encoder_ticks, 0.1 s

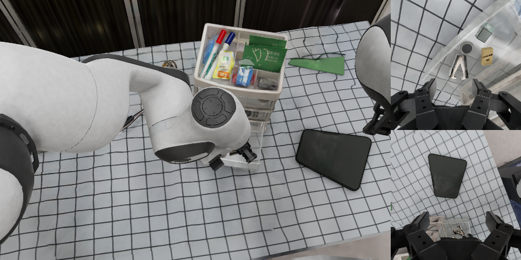R joints -16 -42 -9 -153 -6 112 51, 300 -396 326, 2 -1 -100, -90 44 -2, 85. L joints 6 26 -48 -135 55 166 114, 371 -184 107, 18 -29 -94, 91 40 5, 55. Camera 50 -8 880, 44 -9 -89, -19 -98 0
1869,1574,1949,312,1976,3326,2626,85,2112,2344,1507,516,2672,3941,3343,55

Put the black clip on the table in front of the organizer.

1869,1574,1949,312,1976,3326,2626,85,2132,2384,1481,545,2651,3909,3411,55
